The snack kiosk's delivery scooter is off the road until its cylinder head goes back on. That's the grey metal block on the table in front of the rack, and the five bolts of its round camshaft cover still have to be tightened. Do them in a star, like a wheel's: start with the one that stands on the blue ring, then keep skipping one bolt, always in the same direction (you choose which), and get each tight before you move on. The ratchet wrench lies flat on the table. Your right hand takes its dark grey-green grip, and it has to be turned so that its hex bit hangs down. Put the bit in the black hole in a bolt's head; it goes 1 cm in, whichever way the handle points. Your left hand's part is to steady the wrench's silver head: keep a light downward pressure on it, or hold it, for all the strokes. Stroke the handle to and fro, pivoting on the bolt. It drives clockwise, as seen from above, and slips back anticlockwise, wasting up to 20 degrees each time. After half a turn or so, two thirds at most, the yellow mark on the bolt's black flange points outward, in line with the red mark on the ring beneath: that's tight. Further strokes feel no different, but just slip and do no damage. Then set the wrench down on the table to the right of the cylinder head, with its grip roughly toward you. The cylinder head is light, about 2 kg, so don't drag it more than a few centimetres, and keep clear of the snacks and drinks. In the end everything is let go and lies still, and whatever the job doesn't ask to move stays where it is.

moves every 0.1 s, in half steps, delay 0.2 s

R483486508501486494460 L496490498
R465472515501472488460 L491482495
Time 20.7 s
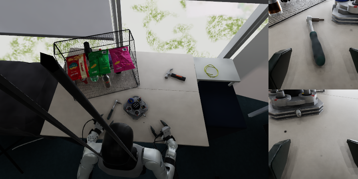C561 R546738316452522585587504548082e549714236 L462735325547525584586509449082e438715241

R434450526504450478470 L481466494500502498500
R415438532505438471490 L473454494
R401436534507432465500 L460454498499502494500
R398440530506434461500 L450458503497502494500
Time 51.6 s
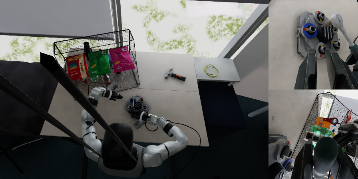C561 R497716329414529541466406497019e568690279 L488712354580560508549443434012e442685311

R540504434494474505490 L535492450507514489500
R540504434494474505490 L537492450507514489500
R540504436494474503490 L535492450505514489500
R542506434494474503490 L532492451505514489500e491520489
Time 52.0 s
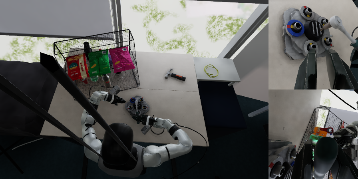C561 R505715317407527526471405494019e571684273 L493712345583556503541444428012e439692309

R533508451494480503490 L528494457505512491500e489514489
R523512464494488501490 L524494462503512492500
R512508483496494500490 L516496474501508494500
R507508489 L509498487
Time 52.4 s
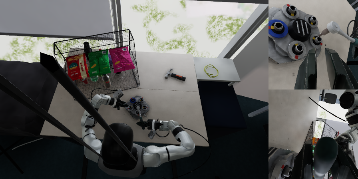C561 R511715308404525514474404492019e572681270 L497712339585553500534445424012e438695307

R504506496 L505498493
R502506498 L504498496
R502506498 L504498496
R502506498 L504498496
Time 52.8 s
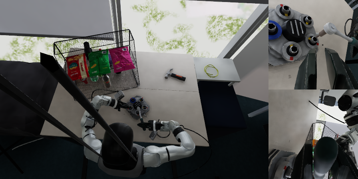C561 R512716307404525511474404492019e572681270 L499712336586551498531446422012e438696306

R502504496 L504498496
R502504498
hold
hold
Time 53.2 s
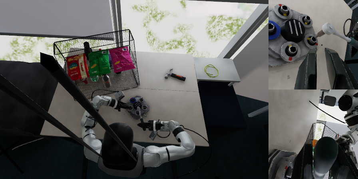C561 R512716307404525511474404492019e572681270 L499712336586551498530445422012e438696306

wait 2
R500500498 L508502497
R498502496502500502490 L518502496
R498506498 L536504499
R498508498 L546506502
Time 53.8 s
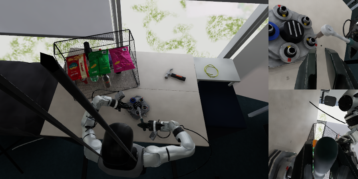C561 R512717306404525511474404493019e572682270 L501712336586550498530445422012e439697306

R500512500 L551512505
R502516500 L549518507e527498509
R500516502 L537526507e515498505
R500516502 L526528502
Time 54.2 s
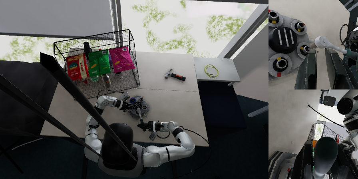C561 R512718306404524511475403492019e572682270 L509713335587550496529444422012e445699308

R500514500 L516530497
R500514500 L509532493
R500510500 L502528496
R500506500 L501524494
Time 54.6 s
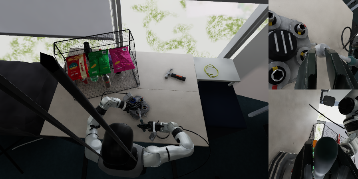C561 R512720306403524511476403492019e572684270 L513717335587550497529444422012e447699308

R488502499500514500490 L499522494
R474502500500526500490 L495522494499500506500
R457500508500544500490 L495520494499500508500
R449500513500554498490 L495520494499500508500
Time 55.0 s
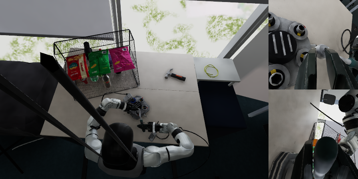C561 R511721306404523516475403493019e572685269 L514718335588547498528444422012e446701307

R446498519500560498490 L495520494497500508500
R446498525498560498490 L496520496497500508500
R449498531498562498490 L496520496497500506500
R451498535500564498490 L496520496497500506500
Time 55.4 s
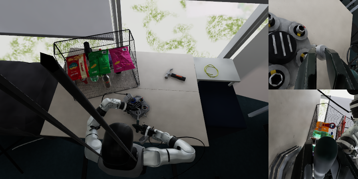C561 R503721308414523545475403501019e572688263 L514718335588547498528445421012e446701307

R465500533500556496490 L494518497497500506500
R476500526500544496490e434600480 L494518497497500506500
R504502498501504494490e495508486 L494518497497500506500
R524502474502472496490 L494516497499500508500
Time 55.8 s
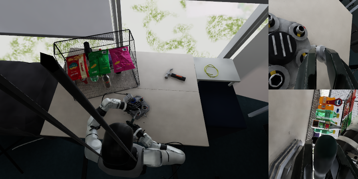C561 R494721315434523572478403511019e566704261 L514718335588547498527445421012e446701307

R542500460500442496490 L494516497499498508500
R549494461496434502490 L494516499499498508500
R557494466494430505490 L494516499497498506500
R560494472493432507490 L494516497497500506500
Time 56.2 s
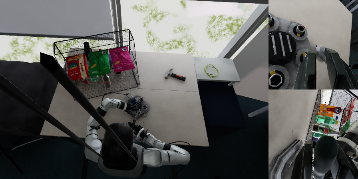C561 R497722312426524563472404505019e570698260 L514718335588547498527445421013e446701307

R556496481493436507490 L494516497497500506500
R557500487494442503490 L494516497497500506500
R526502494496478500490 L493516495497500506500
R494502499498512500490 L494516497497500506500
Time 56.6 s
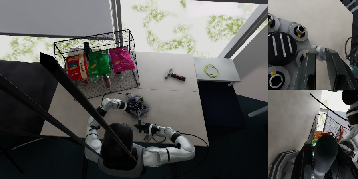C561 R508721306405524522474404494019e573684266 L515718335588547499528445421013e446701307

R465500507500542498490 L492516497497500506500
R451500513500554498490 L492516497497500506500
R448498521500558498490 L492516497497500506500
R448498525500558500490 L492516497497498506500
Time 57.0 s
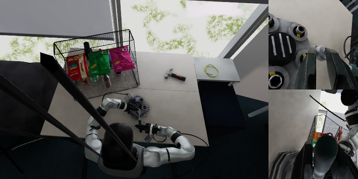C561 R507721307407523529475403496019e573686265 L515718335588547498527445421013e446701307

R449498531500562500490e473598468 L492516499499498506500
R451498535500564498490e447630467 L492514499499498506500
R467500535499556494490 L492516499497498506500
R479502528499544492490 L492514499497498506500
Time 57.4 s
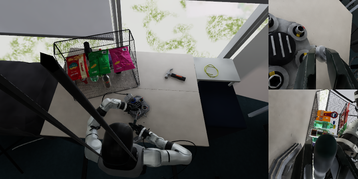C561 R497721311423521560478403506019e570696260 L515718334588547498527445421013e446701307

R502502498499504494490 L494514499497500506500
R522500474502472496490 L494514499
R544500460500444498490 L494514499
R549494461496436504490 L494514499
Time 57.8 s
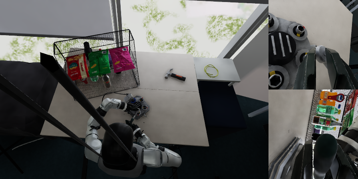C561 R494722314435523572475403509019e563707258 L515718334588547498527445421013e446701307

R555492467495430507490 L494514499
R560496472492432505490 L494514499
R558496480494436505490 L494514499
R557498487494442503490 L494514499
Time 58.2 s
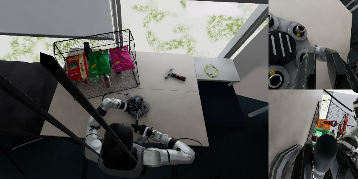C561 R504722308412525541472404498019e573688263 L515718335588547497527445421014e447701307

R537500492496464502490 L494514497
R518502496496484500490 L494514497
R506502499 L492514497
L492514497
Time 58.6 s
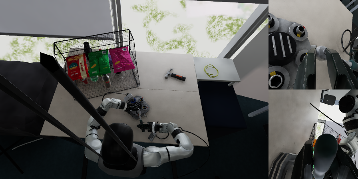C561 R511721306404524513475403492019e572686269 L515718335588547498528445421014e447701307

L492514497
L492514497
L492514497
L492514497
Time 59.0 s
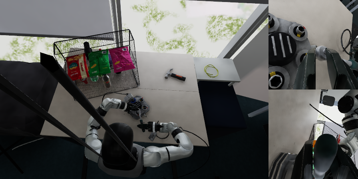C561 R512721306403523511476403492018e572686270 L515718335588547498528445421014e447701307

L492514497
L492514497
L492514497
L492514497
L492514497
R488500501500514498490 L492514497
R476500502500526498490 L492512497
R460500506500544502490 L494512497
R449496513500554504490 L494512497
R444494519500560504490 L494512499
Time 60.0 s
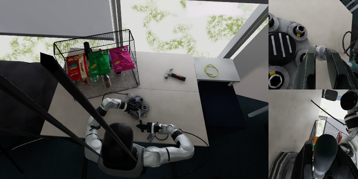C561 R509721306405524521474404494019e572686267 L515718335588547497527445421014e447701307

R444494525498560502490 L494512499
R447494531498564502490 L494512499
R449496535500566502490 L494512499
R463496534500558500490 L494512499
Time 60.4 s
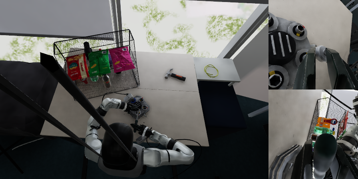C561 R500721310417523551475403503019e571692261 L515718334588547497527445421014e447701307

R474496527500546498490 L494512499
R504498498502506496490e495508486 L494512499
R522496474502474500490e542438494 L494512499
R542494458500442502490 L494512499
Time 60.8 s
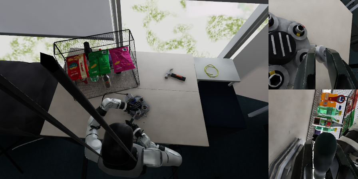C561 R493722315437524573476404511019e564707258 L515718334588548497527445421014e447701307

R548490459495434509490 L494512501
R553488465493430511490 L494512501
R558490472491432511490 L496512498
R556492481493438509490 L494512499
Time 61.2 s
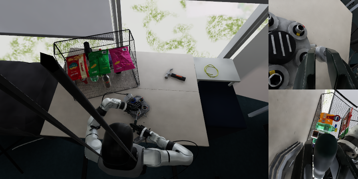C561 R501722309417527549469405500019e572691261 L515718334588548497527445421014e447701307

R555494489495444507490 L494512499
R524498494496480504490 L494512497
R492498499496512504490 L494512497
R464498505498542504490 L494512497
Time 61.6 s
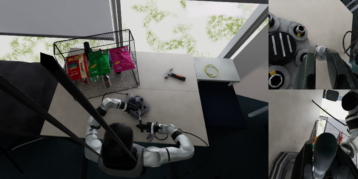C561 R510721306405525516473404492019e572686267 L515718335588548498528445421014e447701307

R449496511498552504490 L494512497
R443494517498558504490 L494512499
R444496521498560502490e486564459 L492512499
R445494531498564502490e468600461 L494512499
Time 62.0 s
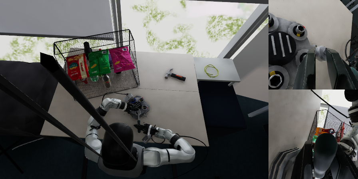C561 R505722308410524536473404497019e572688262 L515718335588547497527445421014e447701307

R449494537500566502490 L494512499
R463494534502556498490 L494512499
R474496525502544498490 L494512499
R502498496502506498490 L494512499
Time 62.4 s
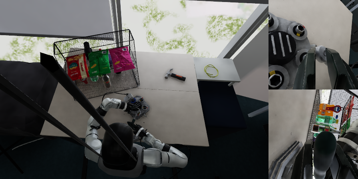C561 R495721313429523566477403509019e567703257 L515718335588548497527445421014e447701307

R524498474500472500490 L494512499
R542496458498444502490 L494512499
R548490459495434509490 L494512501
R555490467493432509490 L494512499
